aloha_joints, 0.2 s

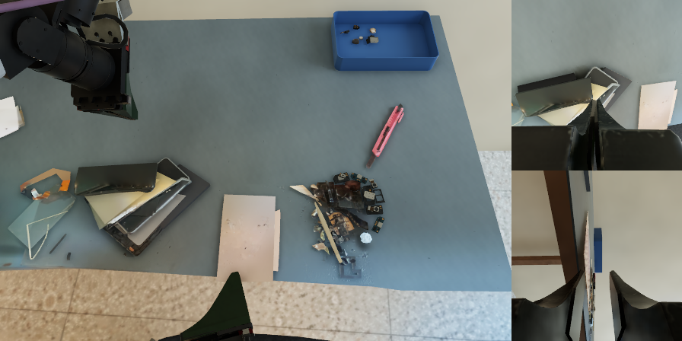R joints 96 157 84 76 82 -92, 124 69 18, 97 24 1, 0 -2 100, 26. L joints -24 100 86 -49 2 -21, 355 218 156, 40 -22 -89, -11 -97 20, 0. Camera -17 21 674, 46 2 -89, 0 -100 -2
[-0.423, 1.748, 1.508, -0.864, 0.038, -0.368, 0.00, 1.679, 2.739, 1.464, 1.332, 1.434, -1.610, 0.30]

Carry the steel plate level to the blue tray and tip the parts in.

[-0.423, 1.748, 1.508, -0.864, 0.038, -0.368, 0.00, 1.702, 2.758, 1.446, 1.290, 1.413, -1.569, 0.56]
